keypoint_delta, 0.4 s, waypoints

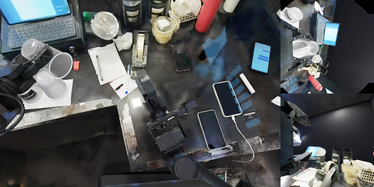R -14 530 297, -43 -34 83, -8 94 34, 108. L -287 454 310, 8 43 90, 95 -31 6, 64. Camera 747, 0 93 37, 100 0 0

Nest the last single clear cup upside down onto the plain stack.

R500500500 L467497503447550489470498485
